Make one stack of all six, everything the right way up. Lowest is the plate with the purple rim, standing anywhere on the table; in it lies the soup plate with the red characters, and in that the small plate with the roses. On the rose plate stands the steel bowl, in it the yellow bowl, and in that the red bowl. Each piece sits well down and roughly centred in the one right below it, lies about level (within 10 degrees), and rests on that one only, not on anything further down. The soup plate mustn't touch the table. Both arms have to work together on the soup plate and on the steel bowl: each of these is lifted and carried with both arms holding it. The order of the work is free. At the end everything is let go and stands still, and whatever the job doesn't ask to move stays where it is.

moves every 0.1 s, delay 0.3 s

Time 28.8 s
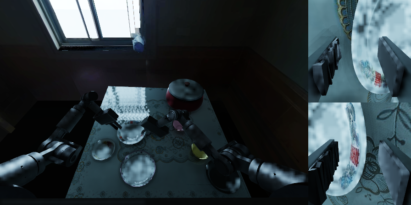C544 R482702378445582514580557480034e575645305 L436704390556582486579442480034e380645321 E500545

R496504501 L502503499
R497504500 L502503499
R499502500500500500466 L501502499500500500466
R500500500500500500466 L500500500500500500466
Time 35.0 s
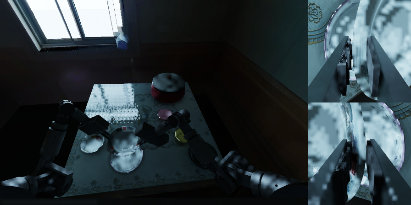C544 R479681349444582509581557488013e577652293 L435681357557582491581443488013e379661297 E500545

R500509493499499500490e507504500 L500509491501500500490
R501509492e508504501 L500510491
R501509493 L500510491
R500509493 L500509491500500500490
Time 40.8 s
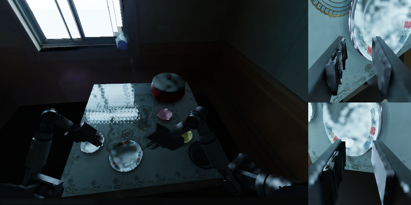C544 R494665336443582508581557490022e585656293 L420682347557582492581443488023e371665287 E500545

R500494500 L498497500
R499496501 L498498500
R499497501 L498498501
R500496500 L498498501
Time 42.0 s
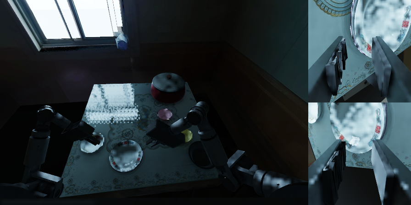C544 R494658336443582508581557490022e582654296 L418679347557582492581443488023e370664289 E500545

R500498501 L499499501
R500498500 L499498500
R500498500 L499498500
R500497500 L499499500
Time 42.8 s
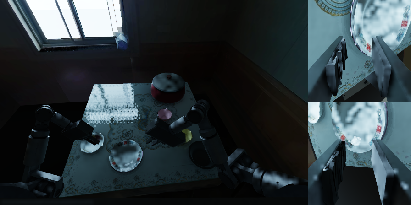C544 R494656336443582508581557490022e582653298 L417678347557582492581443488023e370664289 E500545

hold
hold
hold
hold
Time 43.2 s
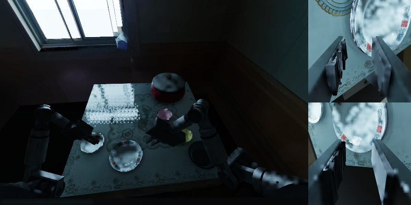C544 R494655336443582508581557490022e582652298 L417678347557582493581443489023e371664289 E500545

L491506503499499499500e493500498
L468522512497496496500e473500493
L439537522496491493500e452498487
L415541526497487491500e441494483
L405536524500485491500e440490482
L414526519502485494500e449488484
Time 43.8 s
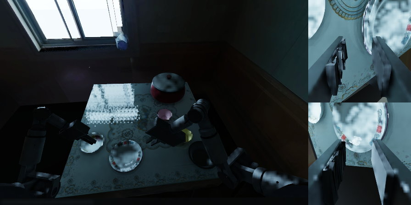C544 R494655336443582508581557490022e582652298 L407685351561579493578438494023e363663287 E500545

L442514511502490497500e468491490
L477504503501497499500e488496497
L496501500
hold
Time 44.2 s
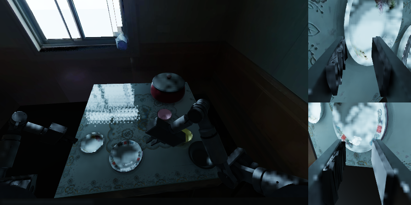C544 R494655336443582508581557490022e582652298 L371698361570571508570429508023e341660280 E500545

hold
hold
L505503500500500500511
L510506500500500500511
L511507500
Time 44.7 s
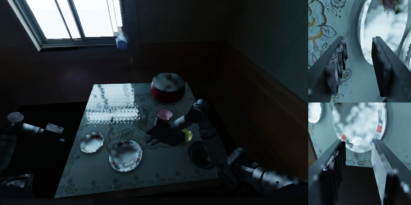C544 R494655336443582508581557490022e582652298 L367699361570570509570429509023e339659279 E500545

L510508500
L510509500500500500491
L510509500500500500491
L509509500
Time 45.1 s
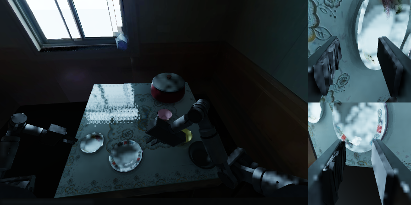C544 R494655336443582508581557490022e582652298 L371701361570570509570429509033e341660278 E500545

L509509501
L509509501
L509509501
L508507501
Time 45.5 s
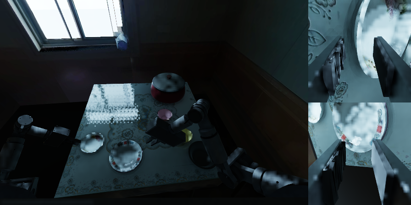C544 R494655336443582508581557490022e582652298 L375705362570570510570429509026e344662278 E500545

L506505500
L503502500500500500475
L500500500500500500475
L500500500500500500493
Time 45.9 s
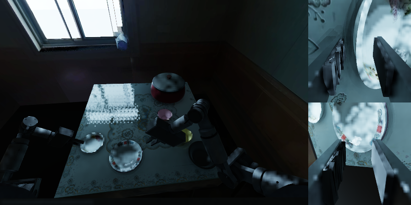C544 R494655336443582508581557490022e582652298 L379709362570570510570429509025e346662278 E500545

L500500500500500500493
L500500500500500500493
L502490499
L505481498
L515470494
L524461491
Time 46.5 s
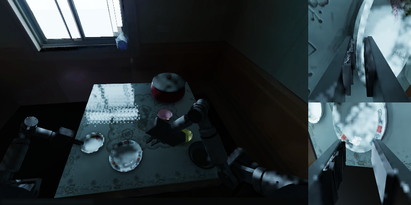C544 R494655336443582508581557490022e582652298 L379708362570570510570429509008e347663278 E500545

L527460490
L528459490
L523466492
L518474494
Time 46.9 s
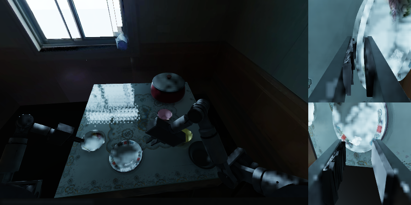C544 R494655336443582508581557490022e582652298 L387694359570571509570429509008e349663277 E500545

L509486497
L502497500
hold
hold
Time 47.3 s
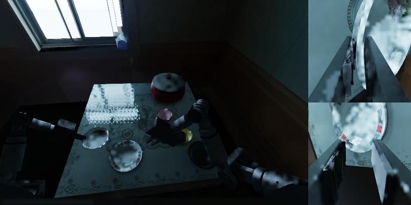C544 R494655336443582508581557490022e582652298 L396681356570571509570429509008e353664278 E500545

L527509493499502500493e516505495
L588525475498507498493e552513483
L629526458499511496493e576514471
L605511461500510495493e561508475
L545501482500504497493e525502489
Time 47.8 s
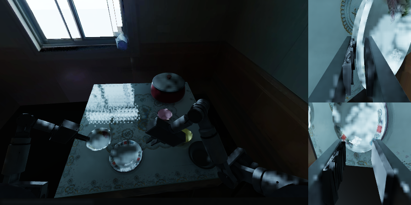C544 R494655336443582508581557490022e582652298 L407684353571570507570429508008e358665277 E500545

L508500496
hold
hold
hold
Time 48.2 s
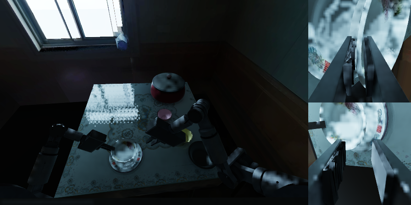C544 R494655336443582508581557490022e582652298 L440689342574567500567426501008e378669269 E500545

L500505500500500499493
L500510500500500498493
L500512499499501497493
L501513499499501496493
L500513500499500496493
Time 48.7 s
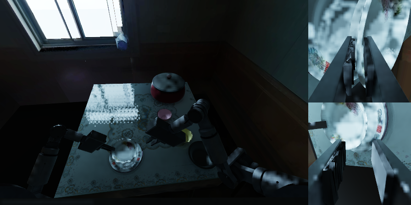C544 R494655336443582508581557490022e582652298 L441690342575566500566425501007e378669268 E500545

L500513499499500496493
L500513499500500497493
L499513499500500498493
L500512499
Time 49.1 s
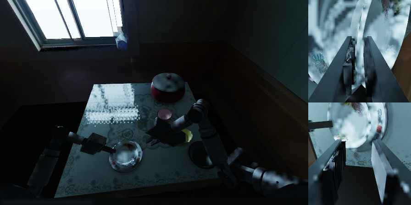C544 R494655336443582508581557490022e582652298 L441696342579562499562421501007e377669266 E500545

L500512500
L500509500
L500506500
L501501500500500500514
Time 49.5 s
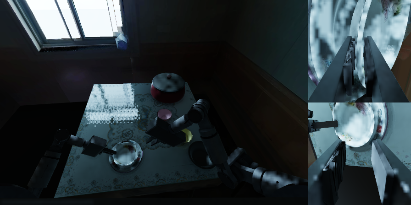C544 R494655336443582508581557490022e582652298 L441702342580559499559420501007e377669264 E500545

L501498500500500500507
L495495500
L489491500
L480485501
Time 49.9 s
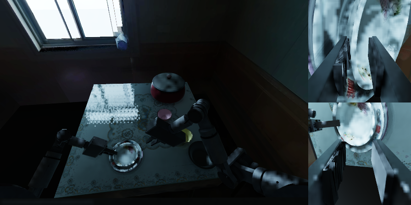C544 R494655336443582508581557490022e582652298 L441703342580559499559420501016e377669264 E500545

L472480501
L469478502
L468477502
L475482502
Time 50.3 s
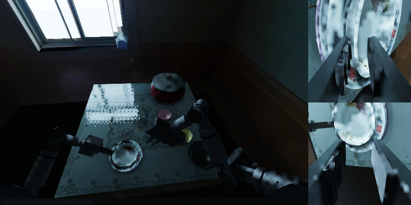C544 R494655336443582508581557490022e582652298 L435698342580559498559420501015e373669265 E500545

L481487502
L490493501
L498499501
hold
